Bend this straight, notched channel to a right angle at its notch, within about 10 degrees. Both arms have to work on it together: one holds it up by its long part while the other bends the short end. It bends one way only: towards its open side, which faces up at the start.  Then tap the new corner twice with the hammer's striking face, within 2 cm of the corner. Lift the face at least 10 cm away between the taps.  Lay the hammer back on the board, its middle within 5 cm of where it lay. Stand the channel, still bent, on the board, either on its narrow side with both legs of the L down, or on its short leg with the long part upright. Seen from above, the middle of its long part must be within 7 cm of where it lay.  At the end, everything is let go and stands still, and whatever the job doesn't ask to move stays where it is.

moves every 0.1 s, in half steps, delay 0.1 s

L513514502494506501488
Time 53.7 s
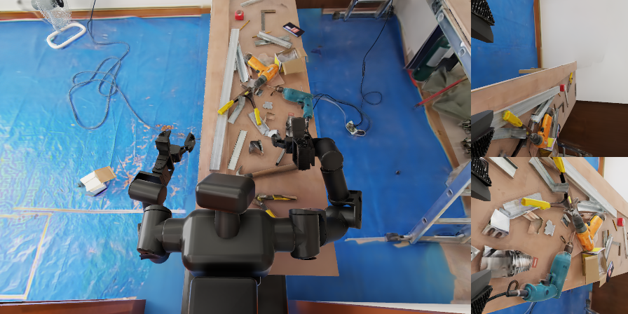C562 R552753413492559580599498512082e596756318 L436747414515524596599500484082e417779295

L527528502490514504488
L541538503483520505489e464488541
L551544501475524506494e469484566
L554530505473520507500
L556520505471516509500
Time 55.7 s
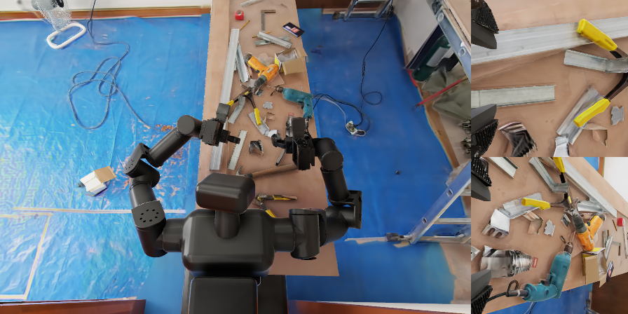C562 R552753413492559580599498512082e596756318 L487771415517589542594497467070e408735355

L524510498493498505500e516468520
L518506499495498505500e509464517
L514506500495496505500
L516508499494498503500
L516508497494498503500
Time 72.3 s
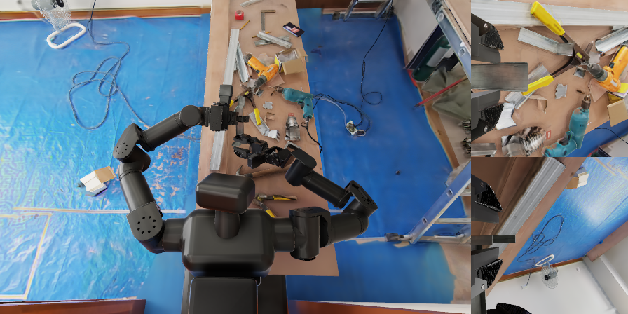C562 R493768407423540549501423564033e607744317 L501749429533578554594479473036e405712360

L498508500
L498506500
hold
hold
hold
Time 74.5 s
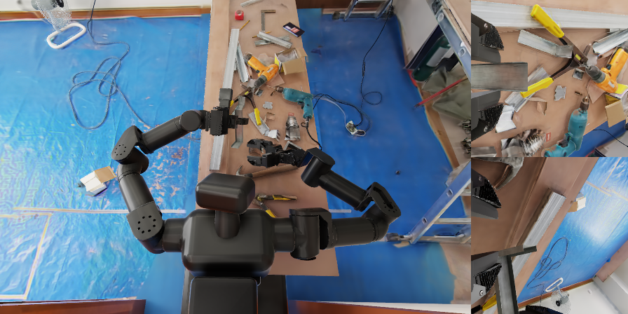C562 R508766395425554539497439579043e617729309 L500750427531575558594482473036e403714359

R518510487479500495500 L486492476520500499490
R516508489479500495500 L485492474520500499490
R515508495485500494500 L490496477514500498490
R513506496487500496500 L488494480516500499490
R516512489481500495500 L488492478520500499490
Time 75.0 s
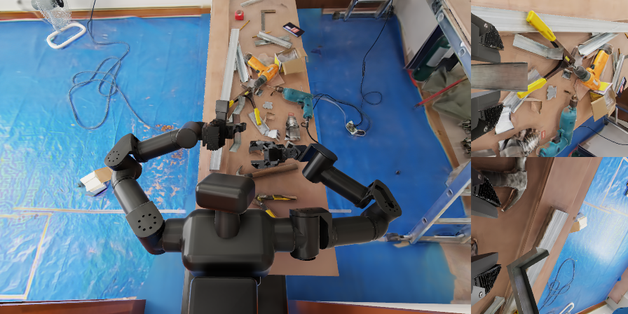C562 R511769391427563527493454589045e617727311 L497748422532565569594485470036e396719354

R518512489479502495500 L487494474520500499490
R513508494485502496500 L488500478514500500490
R513510492485500496500 L490500477514500500490
R514512487481500495500 L488496476518498499490
R516514487479500494500 L487498472520500499490
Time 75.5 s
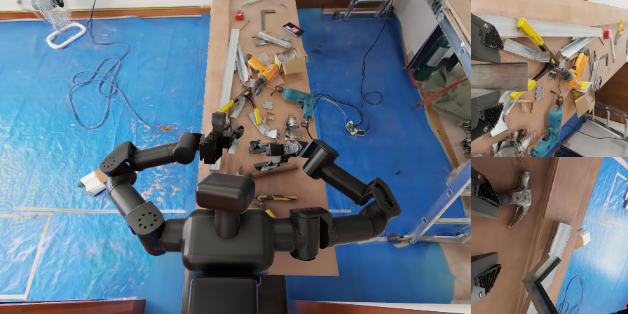C562 R515771387430570516491469595045e616727313 L494746417532552579594490469036e390723349

R513510492483500497500 L490500475516500499490
R513510494485502496500 L490500477512500500490
R512514490485502494500 L490498479514500500490
R510512490485500496500 L489498482514500500490
R510510490486500498500 L491502481512500500490
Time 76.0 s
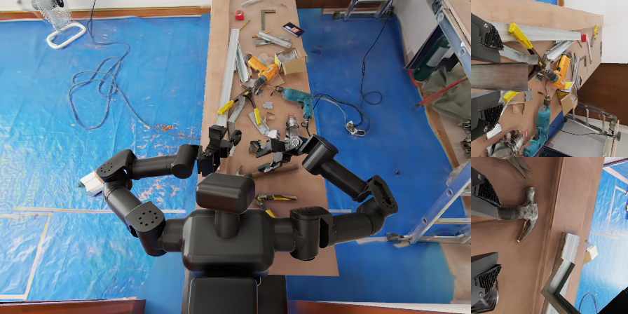C562 R518774384433574505490484598045e615728315 L492745412532539586594494468036e386727344

R511510494487500498500 L491498483512498500490
R505508495491500497500 L494500487506500499490
R504506497493502497500 L496500489506500499490
R504506497494500499500 L494498489508500499490
R503506495494500499500 L496500487508500499490
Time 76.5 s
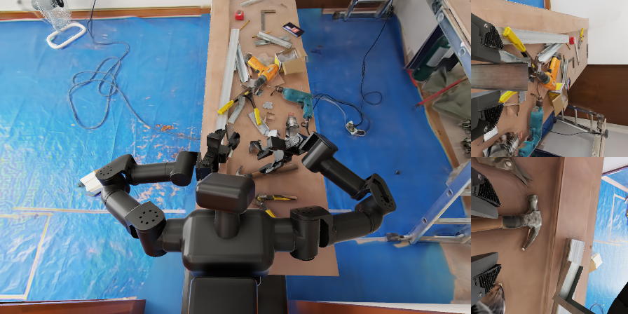C562 R520775382435576499490493599045e614728317 L490745408531531590595496468036e384730341

R506506497494500499500 L494500489506500501490
R503506495494500499500 L494500489506500501490
R504506497 L494498491506500501490
R503506495494500499500 L494500489506500499490
R506506497493500497500 L494498489508500499490
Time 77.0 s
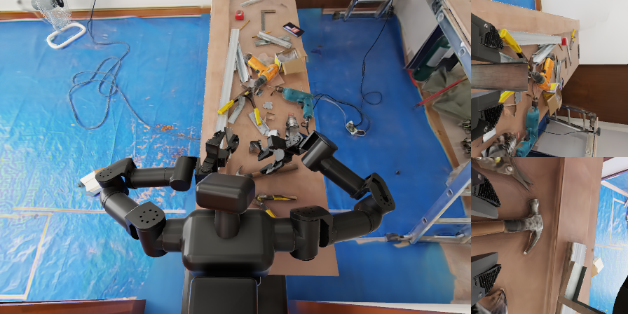C562 R521776381435576495489497599045e614729318 L489744406531525592595498468036e383731339

R504506499 L496500490
R502504500 L496500490504500499490
R502504500 L494498491508500499490
R502504500 L494500491506500501490
R502504500 L496500489506500501490
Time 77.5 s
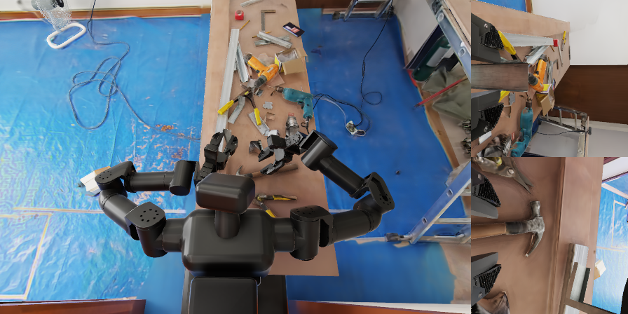C562 R521776381436577494489499599045e614729319 L488744404531520593595500468036e382733337

R500504500 L496498490506500499490
L497502494
hold
hold
hold
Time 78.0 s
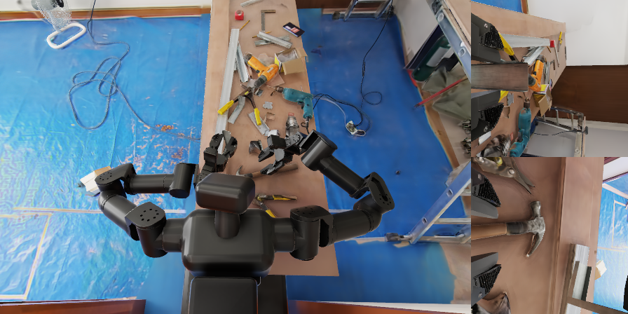C562 R522776381436577494489499599045e614729319 L487744403531517594595501469036e381734336

R495510497498496500491
R491522493498494500491
R488526490500492500492
R490528490500490500500
R488528488498490500500
R488526490498492500500
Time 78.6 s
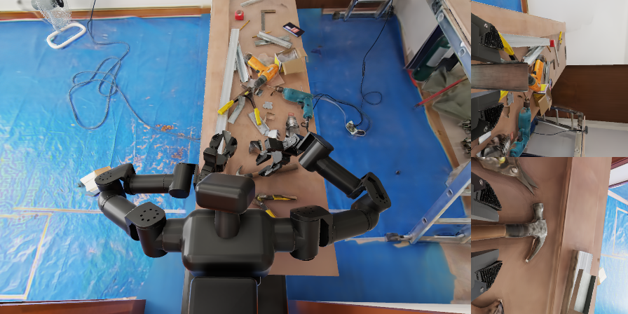C562 R519782380437577490483499599036e612731320 L487744403531517594595501468036e381734336

R488524490498494500500
R490522491498496500500
R490520491498496500500
R491516493500496500500
R493514493500496500500
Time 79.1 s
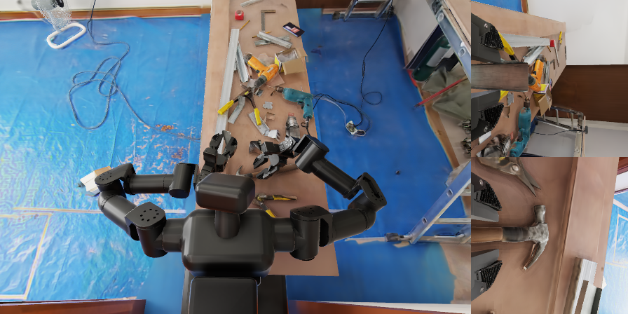C562 R517787378437577487479500598036e610734321 L487744403531517593595500468036e381734336

R493514495500496500500
R493514495498496500500
R495512493
R497508496
R495508497
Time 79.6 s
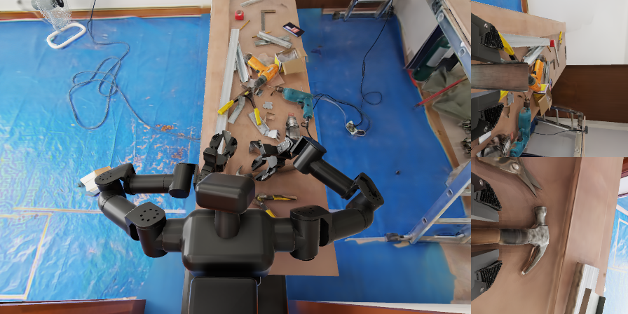C562 R515790377438577485476500597036e609736321 L487744403531517593595500468036e381734336

R493508497
R493510497
R493508497
R493508497
R493508497500498500500
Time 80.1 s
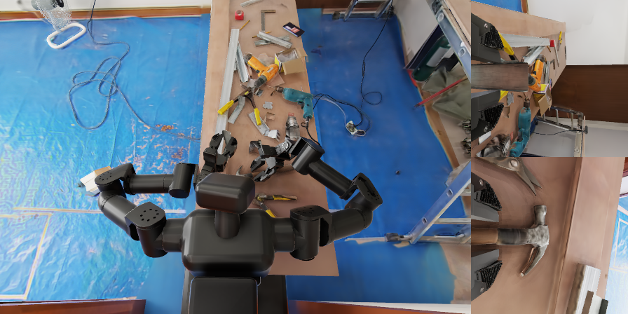C562 R514792377438577485476500597036e609737322 L487744403531517594595500468036e381734336

R493510497
R493508495
R495508495
R495508497
R495506497500500502464
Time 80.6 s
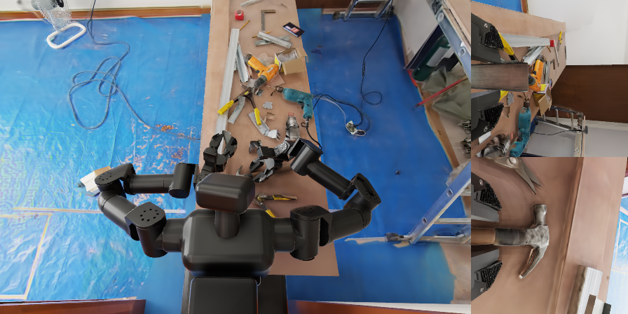C562 R513794377438577485476500597036e608738322 L487744403531517594595500468036e381734336

R496502499500500502464
R500500498500500500473
R502500498500500500478
R500500498500500500477
R500500498500500500477
R502488498
R502476498
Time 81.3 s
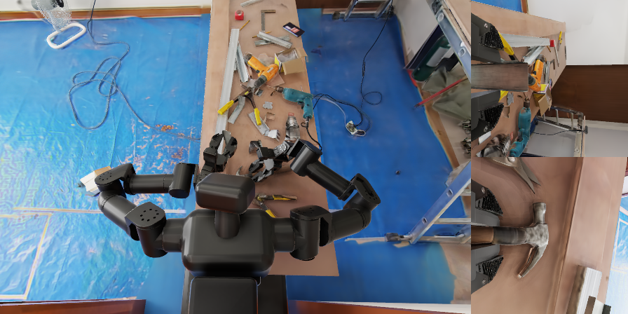C562 R512794376437576485476500597023e608738322 L487744403531517594595500468036e381734336

R502466502
R499460506
R499460506
R499460504
R499464504
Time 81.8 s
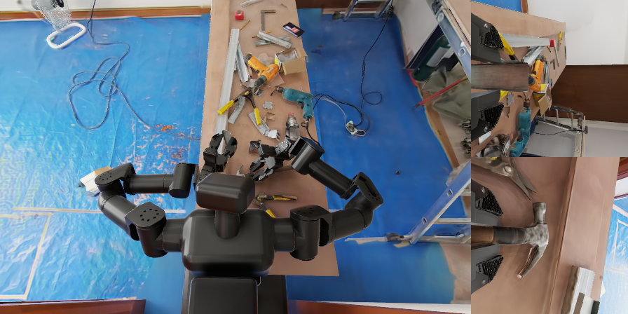C562 R513788375438577484476501597023e609736322 L487744403531517594595500468036e381734336

R500466510502502502490
R500466514502504502490
R503464520504506499490
R501462518504506499490
R501462518502504502490
